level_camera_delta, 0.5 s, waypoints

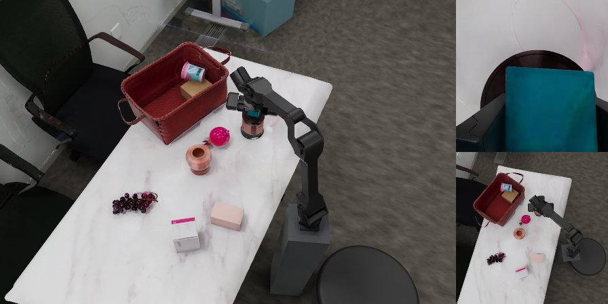R 93 1160 952, 9 89 45, 98 0 -18, 38. Camera 1298, 0 84 55, 100 0 0

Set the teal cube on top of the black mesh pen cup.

R500509500500500500462
